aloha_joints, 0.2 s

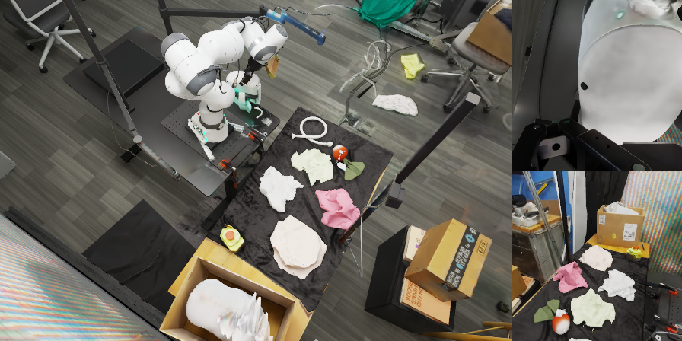R joints 107 -38 -33 -161 1 105 -125, -11 234 258, -39 -32 -86, 48 -87 10, 86. Camera 800 -582 1508, -30 34 -89, 75 67 0
[1.869, -0.666, -0.574, -2.809, 0.020, 1.841, -2.176, 0.98]

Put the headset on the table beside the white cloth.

[1.873, -0.660, -0.576, -2.808, 0.025, 1.842, -2.177, 0.74]
